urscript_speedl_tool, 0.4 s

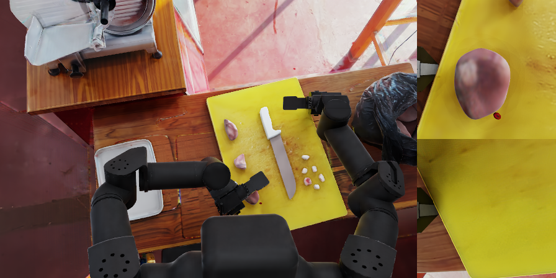R 384 1215 538, 8 92 38, 0 -38 93, 0. L 73 1218 166, 4 100 5, 54 2 -84, 0. Camera 1238, 0 95 31, 100 0 0

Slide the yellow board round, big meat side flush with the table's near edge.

speedl(in_tool([0.083, 0.029, 0.007, -0.02, 0.05, -0.34]), a=5) # right
rq_move(255) # right
speedl(in_tool([0.007, 0.121, 0.002, 0.02, -0.01, -0.28]), a=5) # left
rq_move(255) # left
